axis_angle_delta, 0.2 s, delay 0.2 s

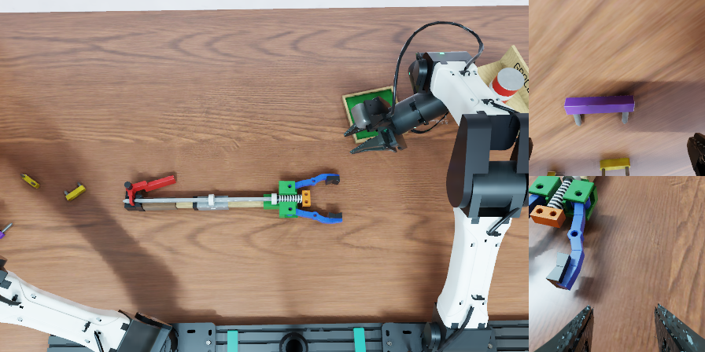R 385 -119 74, -20 80 -57, 96 26 3, 37. L 216 657 67, 20 -10 -97, 63 78 5, 93. Camera 22 31 905, 33 3 -94, 0 -100 -4

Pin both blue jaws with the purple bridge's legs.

right position: 0.0 0.0 0.0; rotation: 0.13 -0.85 0.52 0.1; gripper: 3.8
left position: 0.4 -1.0 -1.5; rotation: -1.00 0.00 0.00 3.1; gripper: 9.4
